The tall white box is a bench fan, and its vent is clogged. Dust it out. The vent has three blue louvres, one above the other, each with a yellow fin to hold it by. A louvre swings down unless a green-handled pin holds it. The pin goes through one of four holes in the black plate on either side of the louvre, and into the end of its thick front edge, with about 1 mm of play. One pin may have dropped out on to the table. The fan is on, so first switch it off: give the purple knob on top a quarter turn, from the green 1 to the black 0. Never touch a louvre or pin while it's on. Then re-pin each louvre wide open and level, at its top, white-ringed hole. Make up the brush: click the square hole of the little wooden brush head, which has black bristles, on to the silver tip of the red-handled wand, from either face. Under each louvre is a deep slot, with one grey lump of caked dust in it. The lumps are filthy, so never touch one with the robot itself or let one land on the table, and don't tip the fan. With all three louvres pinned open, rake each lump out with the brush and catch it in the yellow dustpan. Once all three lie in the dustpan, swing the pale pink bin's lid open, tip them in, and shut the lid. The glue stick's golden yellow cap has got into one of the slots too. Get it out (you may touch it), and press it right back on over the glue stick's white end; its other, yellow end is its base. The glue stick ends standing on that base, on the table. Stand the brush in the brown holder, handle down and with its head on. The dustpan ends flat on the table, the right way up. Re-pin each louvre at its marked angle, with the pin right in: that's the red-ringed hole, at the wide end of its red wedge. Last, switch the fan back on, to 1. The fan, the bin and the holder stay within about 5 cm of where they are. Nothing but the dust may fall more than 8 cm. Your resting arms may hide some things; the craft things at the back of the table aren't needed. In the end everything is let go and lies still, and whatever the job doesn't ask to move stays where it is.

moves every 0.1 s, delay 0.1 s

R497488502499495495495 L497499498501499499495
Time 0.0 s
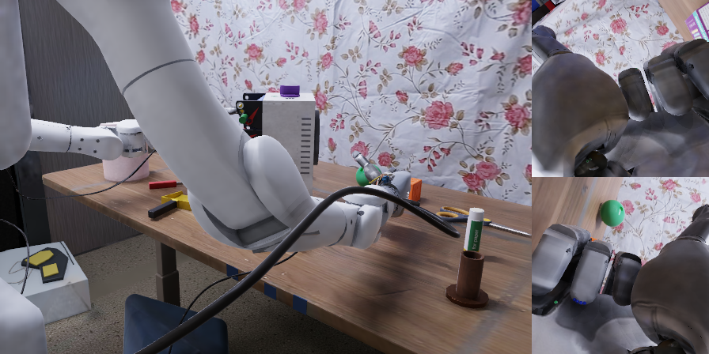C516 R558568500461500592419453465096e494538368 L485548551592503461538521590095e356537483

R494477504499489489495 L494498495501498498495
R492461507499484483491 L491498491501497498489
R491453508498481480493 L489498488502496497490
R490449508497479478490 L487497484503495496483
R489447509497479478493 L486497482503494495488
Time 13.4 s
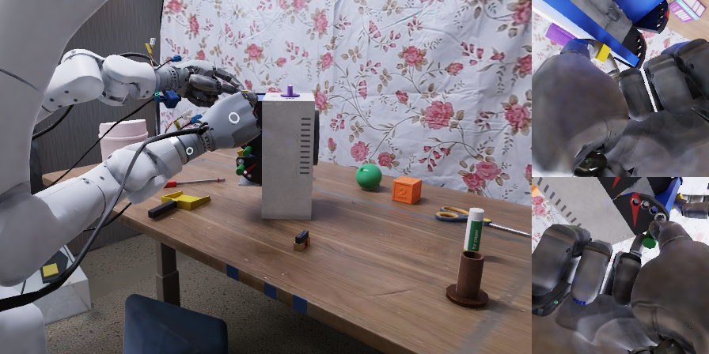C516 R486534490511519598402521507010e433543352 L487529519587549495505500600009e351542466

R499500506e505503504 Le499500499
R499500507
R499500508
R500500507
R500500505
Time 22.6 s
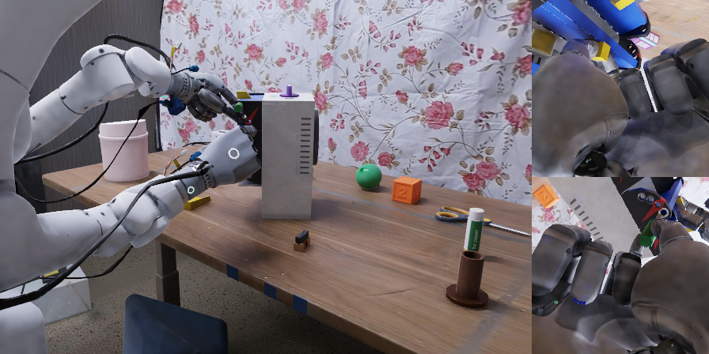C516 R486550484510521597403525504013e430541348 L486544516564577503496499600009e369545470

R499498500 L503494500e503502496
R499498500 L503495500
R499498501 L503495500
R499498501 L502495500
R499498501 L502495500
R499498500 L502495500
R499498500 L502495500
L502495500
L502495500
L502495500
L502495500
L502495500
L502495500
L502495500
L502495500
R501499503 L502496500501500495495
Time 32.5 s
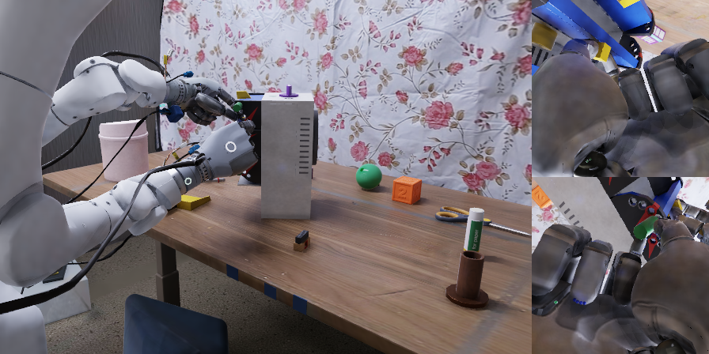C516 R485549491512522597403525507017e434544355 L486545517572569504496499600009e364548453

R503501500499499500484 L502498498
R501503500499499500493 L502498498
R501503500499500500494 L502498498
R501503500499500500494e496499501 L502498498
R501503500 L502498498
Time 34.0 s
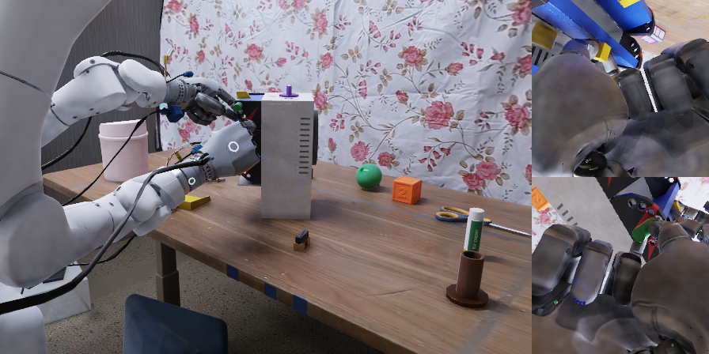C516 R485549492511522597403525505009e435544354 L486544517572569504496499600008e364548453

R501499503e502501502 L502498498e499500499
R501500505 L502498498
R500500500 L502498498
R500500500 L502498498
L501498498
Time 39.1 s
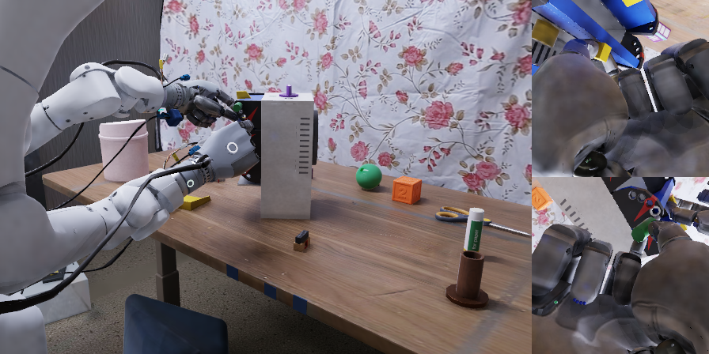C516 R484548486507521597403524502008e433542348 L486544517576565503496499600008e361548448

L501501498
L501501498
L501501498
L501501498
R500500503 L501501498
R500500506 L501501498
R500500507 L501501498
R499500508 L501501498
R498500509 L501501498
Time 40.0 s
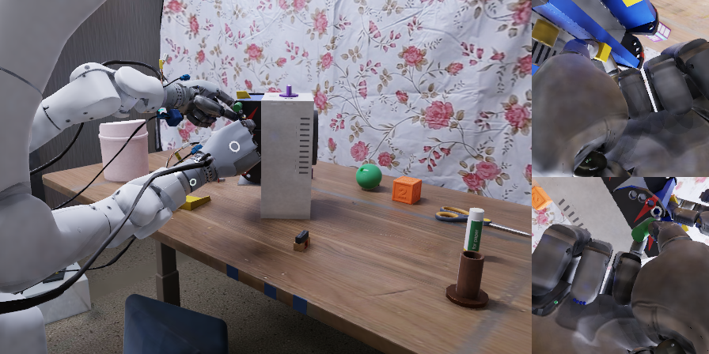C516 R485548488507521597403524502008e434542350 L486544517576564503496499600008e361548448

R498500509e493500510 L501501498
R500500500 L501501498
R500500500 L502501496
L502501495
L502501495
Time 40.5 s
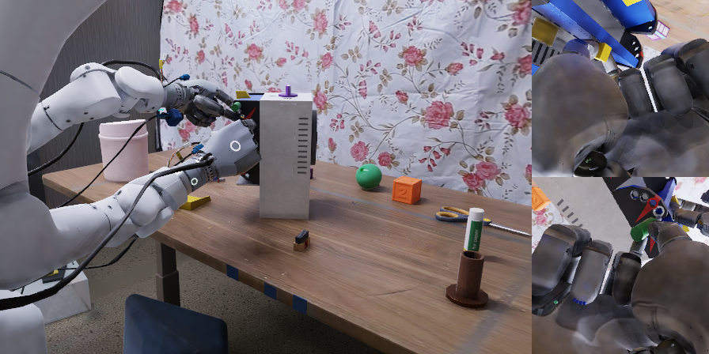C516 R485548489507521597403524502007e432542352 L486544518576564504496499600008e361548448

L502501495
L502501495
L503500495499501499495
L502501495499501497495
L502502495499501496495
L502503495499501497495
L502503495
L502502495499502501495
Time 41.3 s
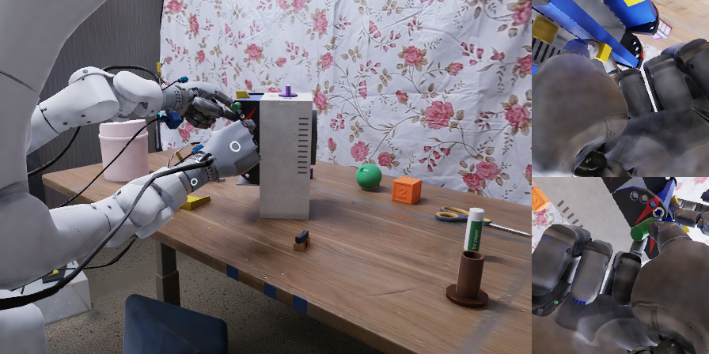C516 R485548489507521597403524502007e432542352 L486544518579561504495499600008e360547446

L502501495499502502495
L502501495499501503495
L502501495500501503495
L502501495
L502501495
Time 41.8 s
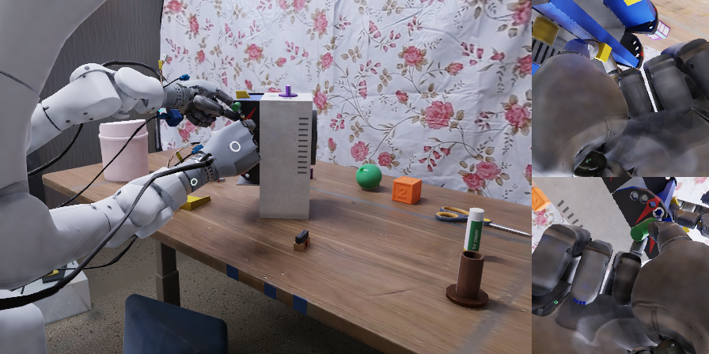C516 R485548489507521597403524502007e432542352 L486544517577564504495499600008e361548448

L502502495
L502502495
L502502495
L502502495
L502502495
L502502495
R500500503 L502502495
R500500503e505502502 L502502495e500500501
R500500506 L502502495
R500500500 L502502495
R500500500 L502502495
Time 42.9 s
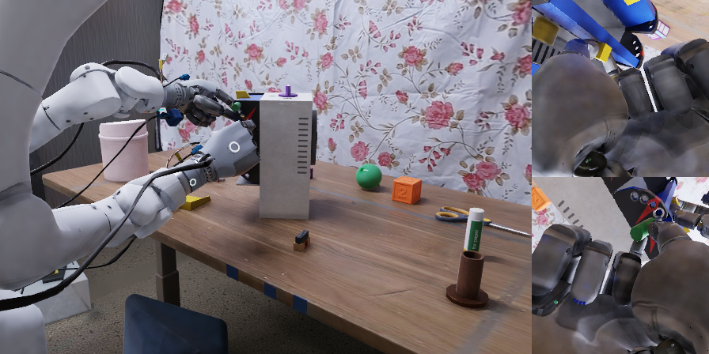C516 R485548489508521597403524502007e433543352 L486544518577564505495498600008e361548448

L502502495
L502502495
L502502495
R500500492 L502502495
R499500483 L502502495
R501502485 L502502495
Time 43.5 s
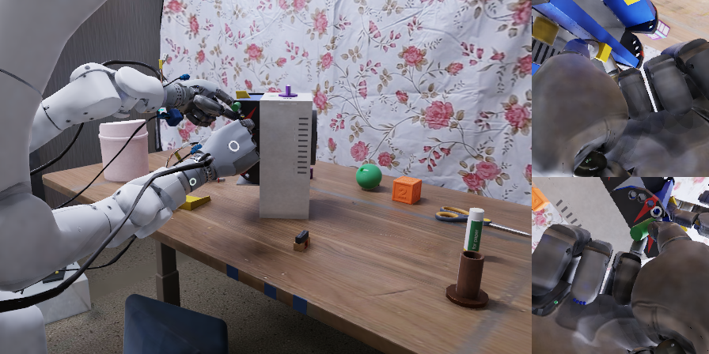C516 R484547488506521598403524501007e433542351 L486544518577564505495498600008e361548448

R503503492 L502502495
R503501497 L502502495
R503500498 L502502495
R503500498 L502502495
R503501498 L502502495
R503501498 L502502495
R503501498 L502502495
R503501498 L502502495
R503501498 L502502495
R503501498 L502502495
R502501498 L502502495
L502502495
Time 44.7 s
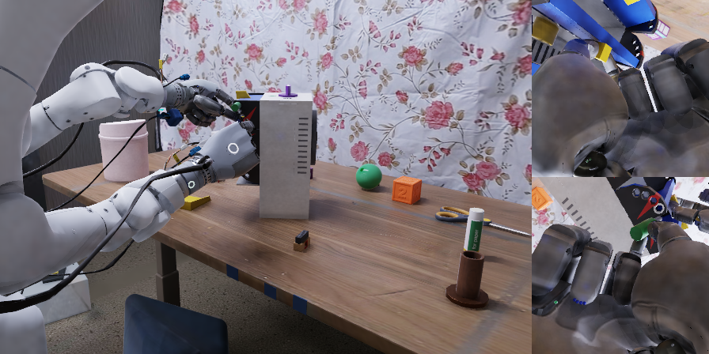C516 R484548485507521598403524501007e433542348 L486544518577564505495498600008e361548448

L502502495
L502502495
L502502495
R499501505498503500496 L501503495498501497495
R499501505498503500496e497501506 L501503495498501497495e496499493
R496499504e505502502 L501503496e497500496
R497500506499503500496 L502504496499501497495
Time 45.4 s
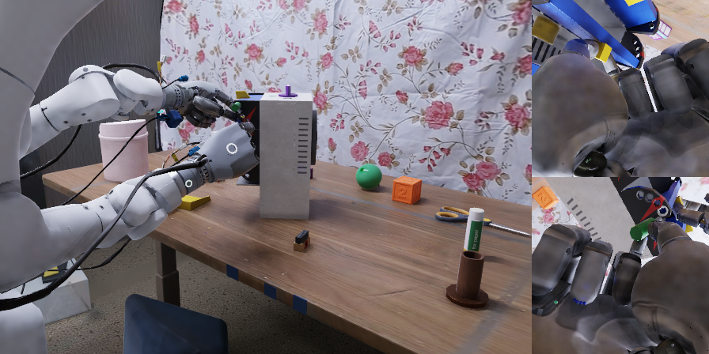C516 R485549486510523597403524504007e432541349 L486544517578562504495499600008e360547447

R497498506 L502504496499501497495
R496498505 L501504496
R499499503 L502503496
R499499502 L502503496
R499499502 L502503496
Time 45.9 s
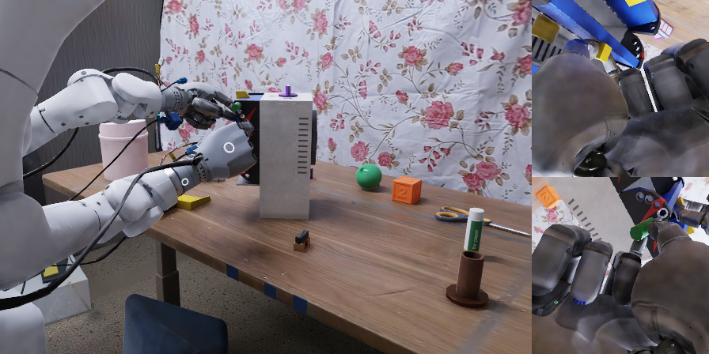C516 R484549487513524596403524507007e432542350 L486544517580560504495499600008e360547445

R498499502 L502503496
R498499502 L502503496
R498499502 L502503496
R498499502 L502503496
R499499502 L502503496
L502503496
L502503496
L502503496
R499500504 L502503496
R500500507 L502503496
R500500505e505502503 L502503496e498500499
R500500505 L502503496
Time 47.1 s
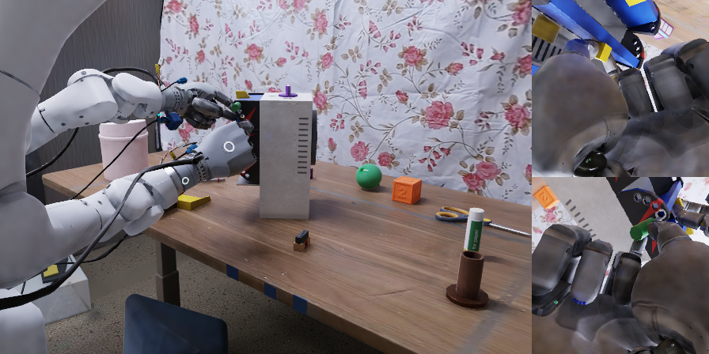C516 R484549488513524596403524507007e432542351 L486544517580560504495499600008e360547445

R500500506 L502503496
R500500505e503502503 L502503496e498500499
R500500505 L502503496
R500499506 L502503496
R501499507 L502503496
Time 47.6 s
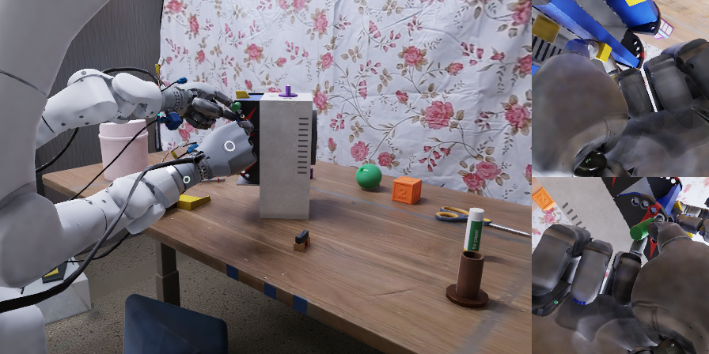C516 R484549491512524596403524506007e433543353 L486544517580560504495499600008e360547445

R500498505e504502503 L502503496e498500499
R501498505 L502503496
R500500500 L502503496
L502503496
L502503496
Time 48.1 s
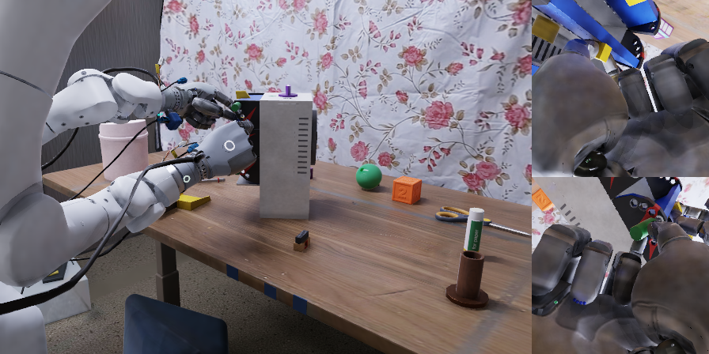C516 R484549492513524596403524507007e434544354 L486544517580560504495499600008e360547445

L502503496
L502503496
R500500500500500500514 L502503496
R500500500500500500512 L502503496
R500500500500500500508 L502503496
L502503496
L502503496
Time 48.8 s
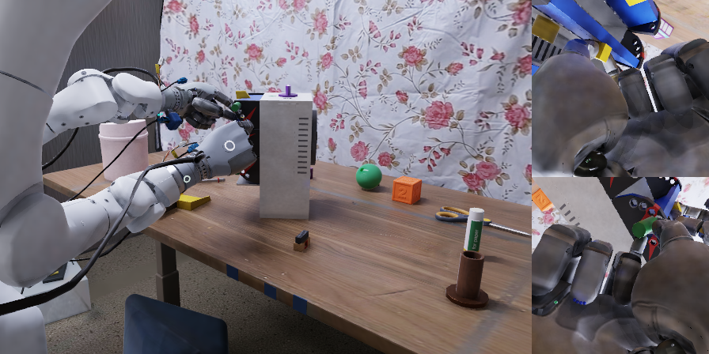C516 R484549492512524596403524506014e435544354 L486544517580560504495499600008e360547445

L502503496
R501502500499499501500 L502503496
R501503500499497501500 L502503496
R502502499499498500485 L502503496
R501501498500499500485 L502503496
R500501499500500500494 L502503496
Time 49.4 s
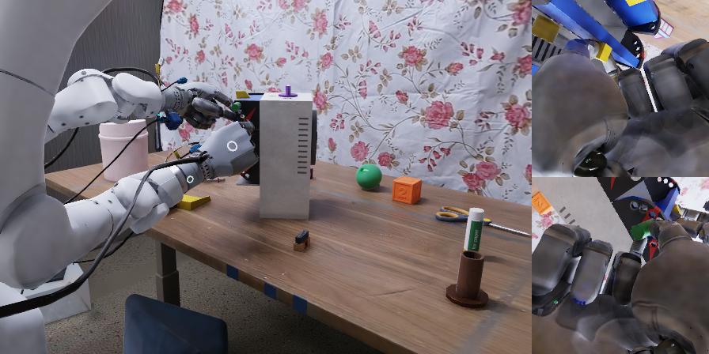C516 R485550492510525596403524504009e436544353 L486544517580560504495499600008e360547445

R500500499500500500494 L502503496
R500500500500500500494 L502503496
L502503496
L502503496
L502503496
L502503496
L502503496
L502503496
L502503496
L502503496
R500498500 L502503496
R501496501 L502503496
R501497504 L502503496
R501497507 L502503496
R500500500 L502503496
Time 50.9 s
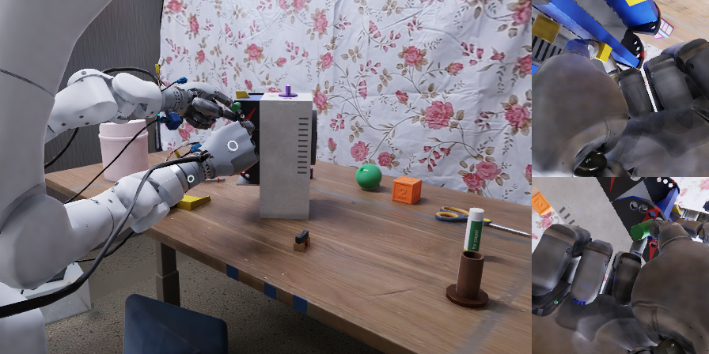C516 R485550492509525596403523503008e436544353 L486544517580560504495499600008e360547445

R500500500 L502503495
L502503495
L502503495
L502503495
R500500503 L502503495
R501500505 L502503495
R501500508 L502503495
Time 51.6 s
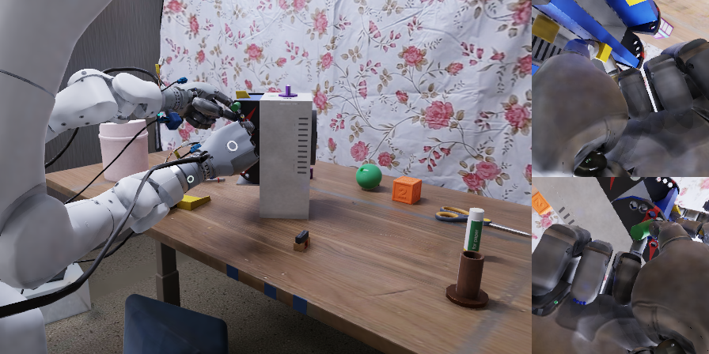C516 R485550492510525596403524504008e436544354 L486544518580560504495499600008e360547445

R500500500 L502503495
R500500500 L502503494
L502503494
L502503494
R500500495 L502503494
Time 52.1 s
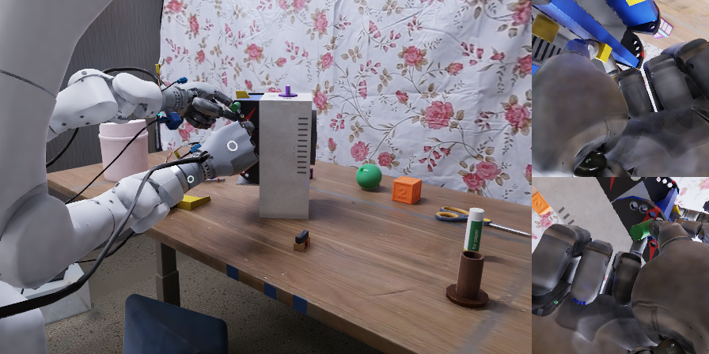C516 R484550493509525596403524503008e436544353 L486544518580560504495499600008e360547445

R499500489 L502503494
R499501485 L502503494
R499501486 L502503494
R500501491e491496495 L502503494
R501500496e491497499 L502503494
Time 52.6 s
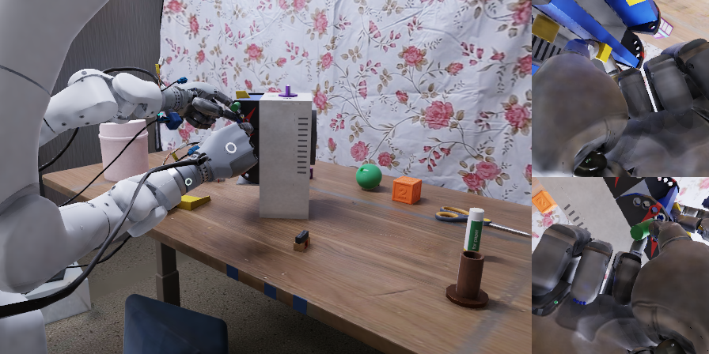C516 R484549488509525597403524503008e435543350 L486544518580560504495499600008e360547445

R501501498 L502503494
L502503494
L502503494
L502503494
L502503494
L502503494
L502503494
L502503494
R500498503501502500495 L502503494
R500496505502503500495 L502504494
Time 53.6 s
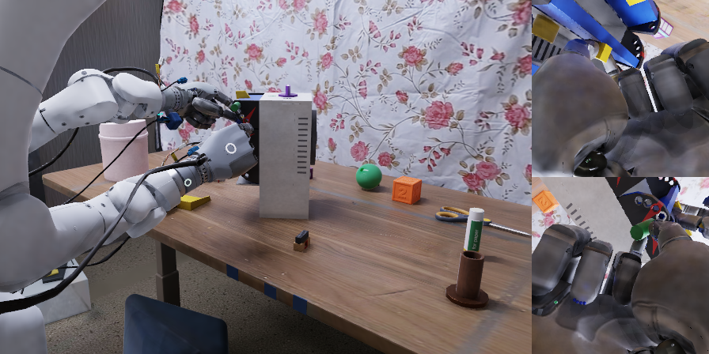C516 R484549488510525596403524504008e433542350 L486544518580560504495499600008e360547445

R499497505 L502503494
R499499503e503502503 L502503494e498500499
R500500504 L502504494
R499500507 L502504494
R499500507 L502503494
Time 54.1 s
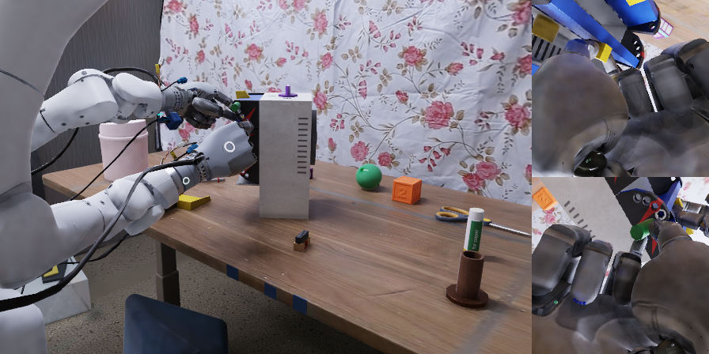C516 R484549489512523596403523506008e433543352 L486544518580560504495499600008e360547445

R499500504e505502503 L502503494e498500499
R500500505 L502504494
R500499508 L502504494
R500500500 L502503494
R500500500500500500495 L502503494
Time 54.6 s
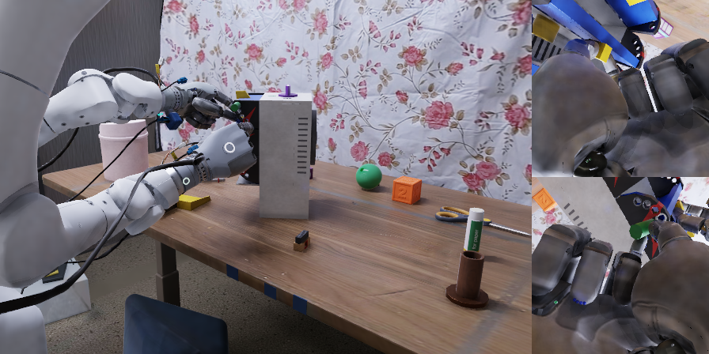C516 R485550490513524596403523507008e434543353 L486544518580560504495499600008e360547445

L502504494
L502504494
L502503494
R500500499 L501503496499501499495
R499500497 L501503497499501497495
R499500495 L500502499499500497495
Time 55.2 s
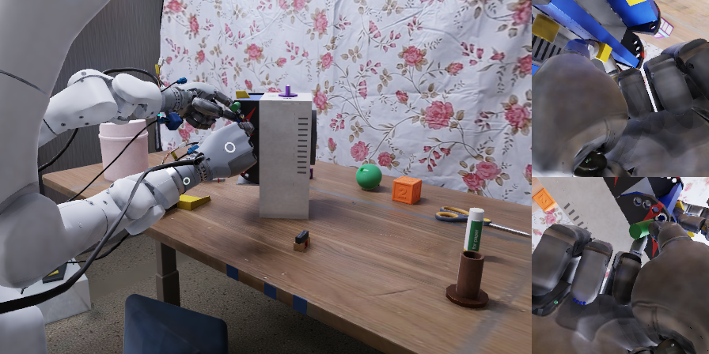C516 R485549490513524596403523507007e434543353 L486544518581559504495499600008e359547445

R499500495 L500502500500500497495
R500500496e493497498
R500500498e493498500
R501502499
R500502499
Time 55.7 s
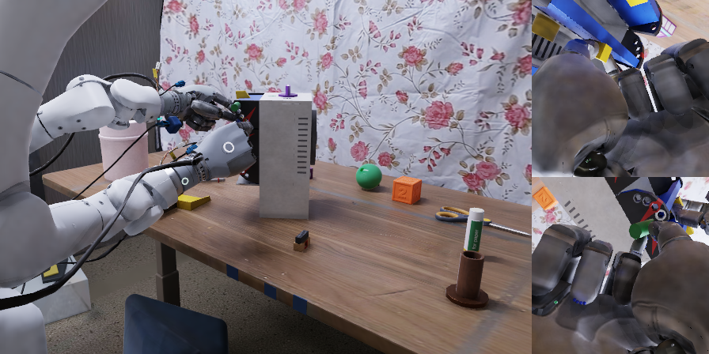C516 R484549489513523596403524507007e433543352 L486545518583556504495499600008e358547443

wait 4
Re515504497
Re529507495
R499496502e537508497
R497493504
R497494504
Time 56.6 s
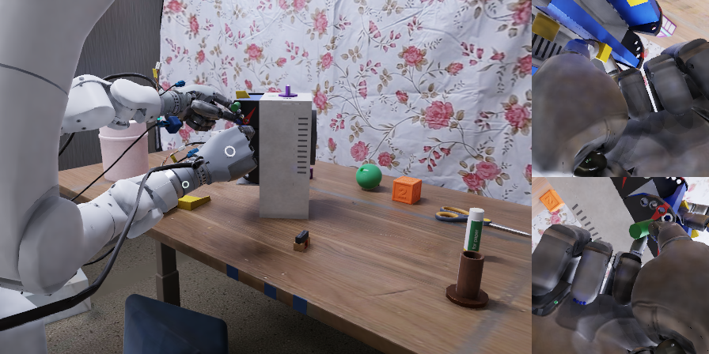C516 R485551488513525596403523507007e441544350 L486545518583556505495499600008e358547443

R498496502
R500498500
hold
hold
R500498500
R500498500
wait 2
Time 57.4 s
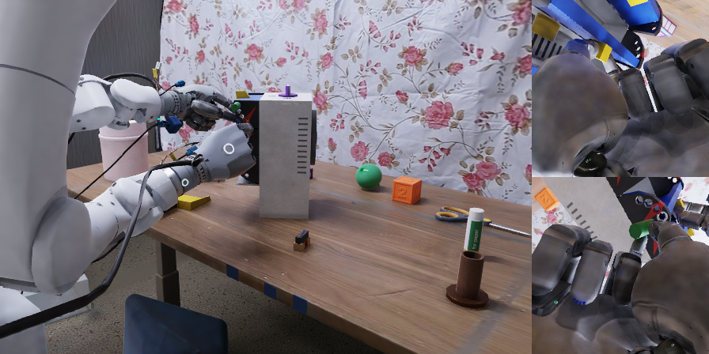C516 R484550489513524596403524507007e442545350 L486545518583556505495499600008e358547443

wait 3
R500499500496501500495
R499498500492502499495
R496496499490502499495
R495497498490502500496e478494496
R496497498490502500496e477494498
R498500498489503500496
